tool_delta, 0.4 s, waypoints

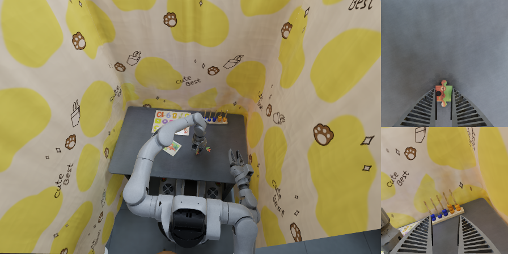R 310 1171 563, -8 17 98, 91 41 0, 47. L 84 1350 656, -1 100 -1, -90 0 43, 26. Camera 1384, 2 84 54, 100 -2 0

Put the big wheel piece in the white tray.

R500500500 L522567489500500449496
